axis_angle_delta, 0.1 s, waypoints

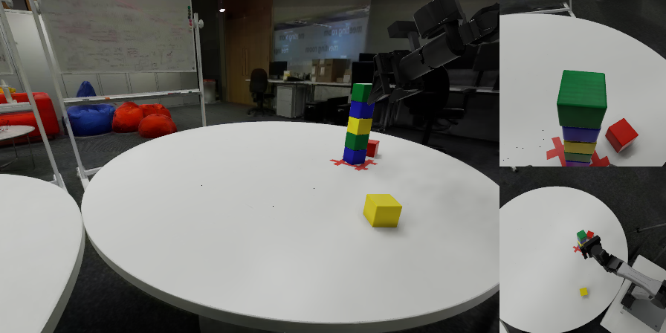R 420 -60 210, 82 -32 -48, -36 -93 2, 74. Camera 151 660 303, 69 -61 -39, -66 -75 -1

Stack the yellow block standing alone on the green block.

position: -4.0 4.2 -2.1; rotation: 0.05 0.06 1.00 14.8; gripper: 7.4
